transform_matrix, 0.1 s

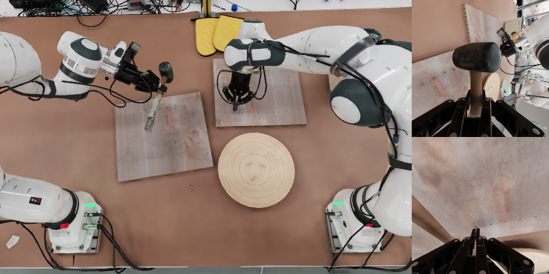R 412 -103 48, -47 11 -88, -24 -97 0, 6. L 414 182 194, -17 -80 -57, -11 -56 82, 26. Camera -97 -4 1034, 36 3 -93, -1 -100 -3
right matrix: 0.849 -0.240 -0.470 0.412 -0.212 -0.971 0.113 -0.103 -0.484 0.003 -0.875 0.048; gripper: 0.006
left matrix: 0.979 -0.110 -0.173 0.414 -0.204 -0.564 -0.800 0.182 -0.010 0.819 -0.574 0.194; gripper: 0.026

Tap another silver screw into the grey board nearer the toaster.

right matrix: 0.848 -0.242 -0.472 0.412 -0.212 -0.970 0.118 -0.101 -0.487 0.000 -0.874 0.043; gripper: 0.000
left matrix: 0.979 -0.109 -0.173 0.414 -0.204 -0.564 -0.800 0.182 -0.010 0.819 -0.574 0.194; gripper: 0.000
